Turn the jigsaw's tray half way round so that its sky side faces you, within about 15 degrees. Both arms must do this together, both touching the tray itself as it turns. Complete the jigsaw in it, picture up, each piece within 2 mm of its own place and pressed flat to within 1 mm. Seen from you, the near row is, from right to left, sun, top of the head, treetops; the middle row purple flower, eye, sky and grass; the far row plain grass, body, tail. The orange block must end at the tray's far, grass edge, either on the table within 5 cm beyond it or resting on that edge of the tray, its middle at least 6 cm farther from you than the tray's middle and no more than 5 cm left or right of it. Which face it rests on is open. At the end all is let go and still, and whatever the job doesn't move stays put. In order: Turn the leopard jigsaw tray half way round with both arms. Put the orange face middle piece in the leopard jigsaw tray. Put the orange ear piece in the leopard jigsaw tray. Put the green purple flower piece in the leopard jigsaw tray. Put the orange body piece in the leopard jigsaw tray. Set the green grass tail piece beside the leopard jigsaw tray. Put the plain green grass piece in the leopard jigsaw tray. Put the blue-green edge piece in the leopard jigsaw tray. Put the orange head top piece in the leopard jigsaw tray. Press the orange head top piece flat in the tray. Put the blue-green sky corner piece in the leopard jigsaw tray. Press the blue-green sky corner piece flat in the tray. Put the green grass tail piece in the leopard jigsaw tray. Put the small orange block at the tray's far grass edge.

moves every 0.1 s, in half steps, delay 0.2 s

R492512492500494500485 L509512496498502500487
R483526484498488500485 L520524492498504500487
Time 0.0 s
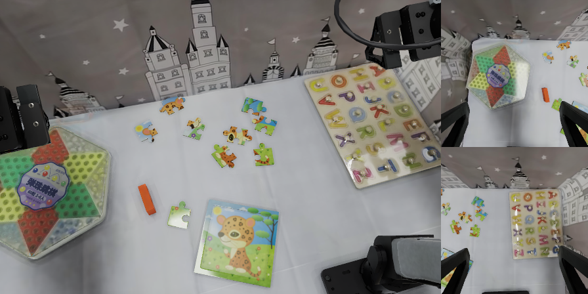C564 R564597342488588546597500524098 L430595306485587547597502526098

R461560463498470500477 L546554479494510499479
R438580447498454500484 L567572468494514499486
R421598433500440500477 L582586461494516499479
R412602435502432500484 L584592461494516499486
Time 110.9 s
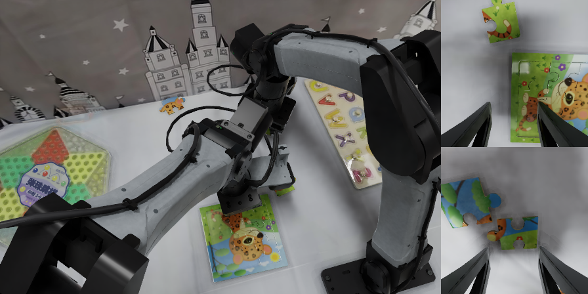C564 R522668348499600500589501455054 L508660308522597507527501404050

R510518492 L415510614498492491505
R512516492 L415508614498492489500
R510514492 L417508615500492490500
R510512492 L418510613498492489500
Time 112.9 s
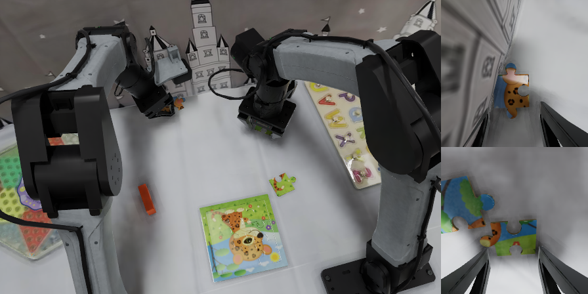C564 R523671347500600499589499454054 L468666362533593517550498413054

R504502501
R504502501
R504502501
R504502501500502500473
R504502501500502500473
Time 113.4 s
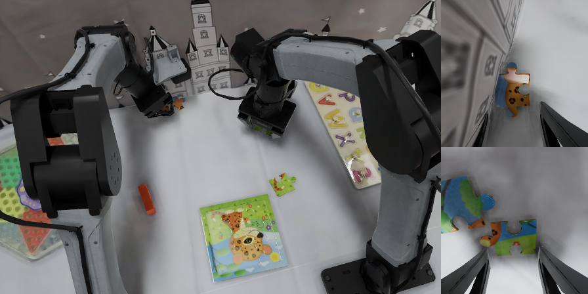C564 R523671347500600499589499454054 L468666362533593517550498413054

R504502499498502500485
R503500497498500500489
R503482497498500500489
R502464498498500500489
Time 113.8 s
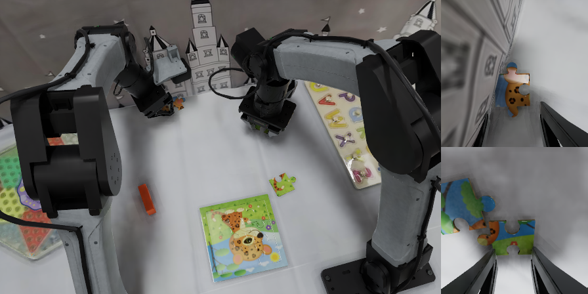C564 R523671347500600500589500454038 L468666362533593517550498413054

R503442497498496500490
R497420495500492500490
R488426489503468503490
R483438476505444503490
R478454462505416503490
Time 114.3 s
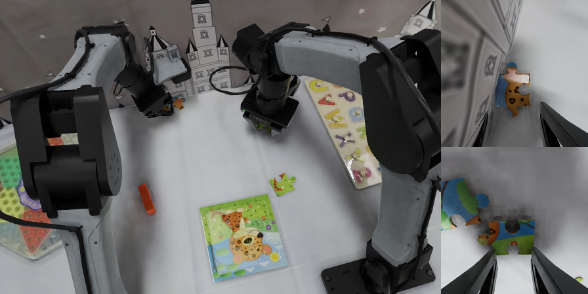C564 R524667347502600497589497454038 L468666362533593517550498413054

R470466448503396503490
R468474440502384502490
R469474444501380504490
R469472448503378507490
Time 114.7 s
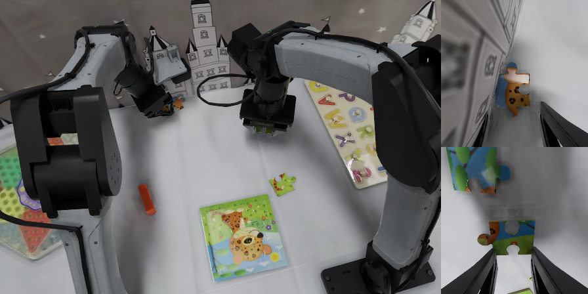C564 R522664341502600497599497488038 L468666362533593517550498413054

R468472450505376507490
R467474448505376507490
R464474449504376509490
R462476451504376509490
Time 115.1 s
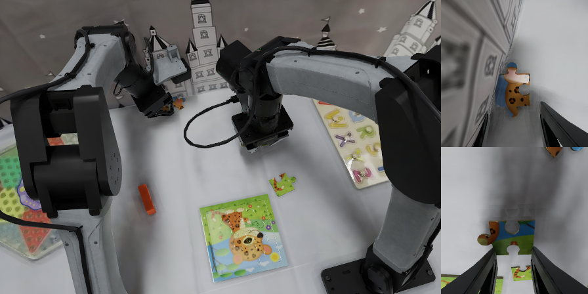C564 R519663333504600496590498543038 L468666362533593517550498413054

R461476453504376511490
R462476451504376511490
R462476451502376511490
R462476449502376511490
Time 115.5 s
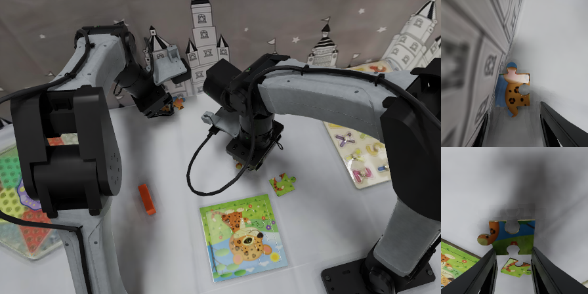C564 R516663324505600497553500585038 L468666362533593517550498413054

R462478449502374511490
R465478445502374511490
R463478445500376510490
R463478445500376510490
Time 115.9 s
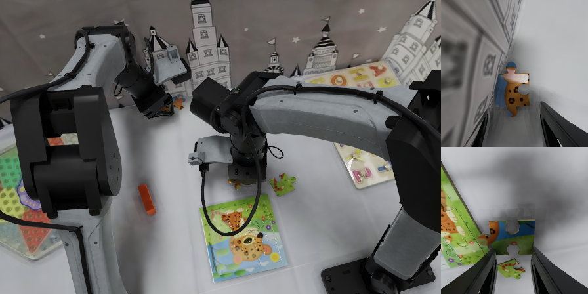C564 R512663318505600498504502600038 L468666362533593517550498413054

R463478445500376510490
R465480443498376510490
R465478443498376510490
R466480441498376508490
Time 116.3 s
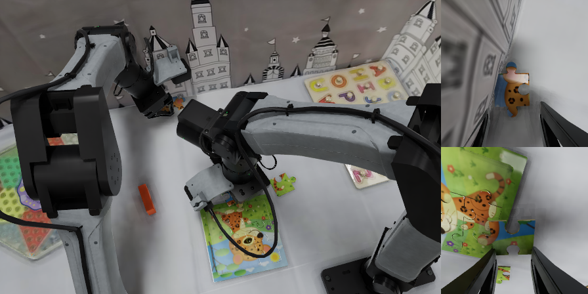C564 R508663309505600499443503582038 L468666362533593517550498413054

R468480440498376508490
R470494440496380507490
R474508443496384507490
R477514454496406507490
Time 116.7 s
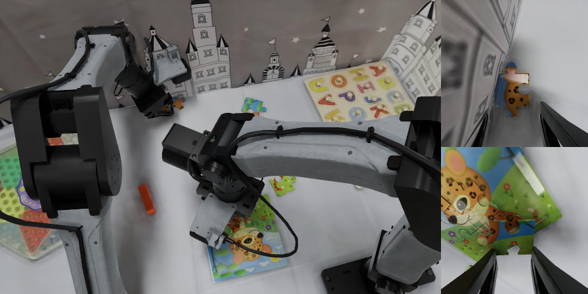C564 R504663302505600500410504543038 L468666362533593517550498413054

R480518463496426507490
R481512475496452507490
R484510478497470505490
R488504479497482503490
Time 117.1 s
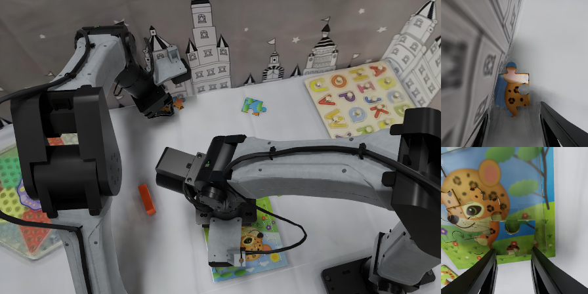C564 R502666296503600501400503496038 L468666362533593517550498413054

R490500479495488503490
R494498482496490501490
R495498485496492501490
R495496485496492501490
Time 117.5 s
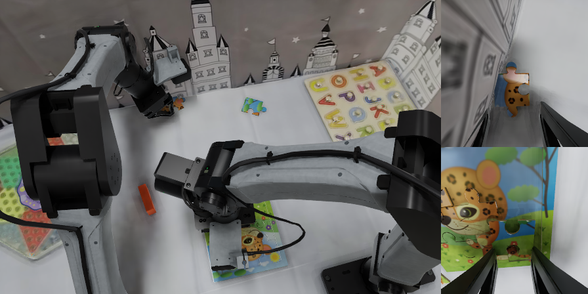C564 R501667295502600502401502489038 L468666362533593517550498413054

R495496485496492501490
R495496485496492501490
R496496489496494501490
R498496491
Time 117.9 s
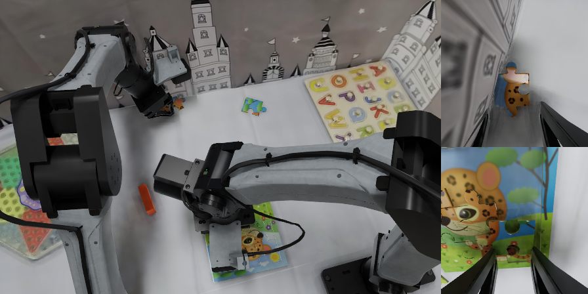C564 R500667294502600502401502487038 L468666362533593517550498413054

R499496496
R501496496
R500496498
hold
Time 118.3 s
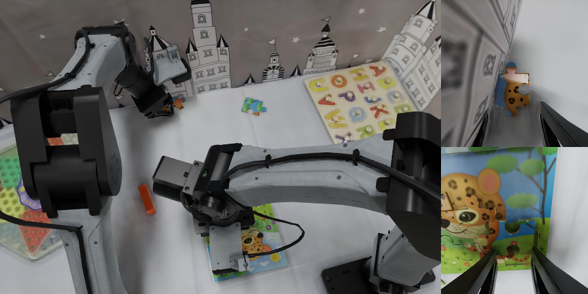C564 R500667293501600500401501485038 L468666362533593517550498413054

hold
hold
R498496502
R498496502
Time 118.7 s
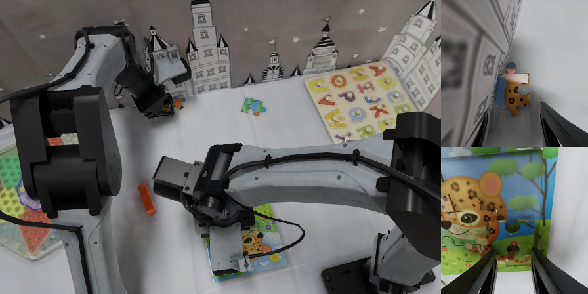C564 R500667293502600500401502485038 L468666362533593517550498413054

R498496502
R498496502
R498496502
R498496502
R498498502
R498498502
R498498502
R498498502
R495500497
R492502492500496502490
R490504490500494502490
R488506487500492502490
R488508489500492500490
R488508489500492500490
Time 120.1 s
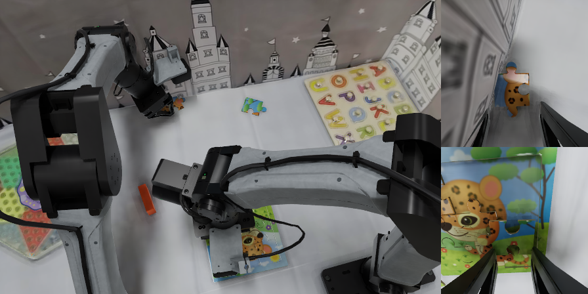C564 R500667292502600500401502484038 L468666362533593517550498413054

R491508494500494500490
R497512497
R498512500
R498512500
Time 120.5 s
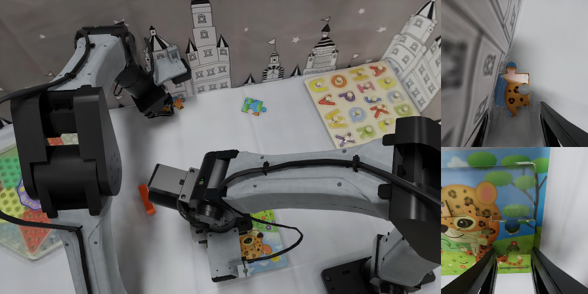C564 R499667290501600500402501481038 L468666362533593517550498413054

R498512500
R498512500
R498512500
R500508500
hold
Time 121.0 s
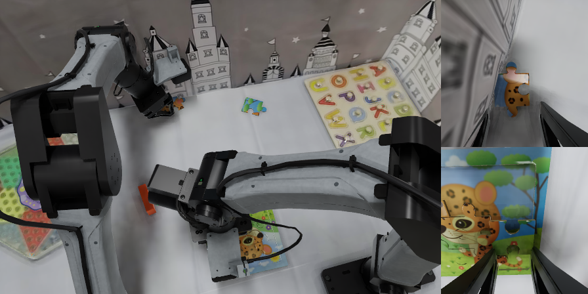C564 R498667290501600500402501480038 L468666362533593517550498413054

hold
hold
hold
R508502502
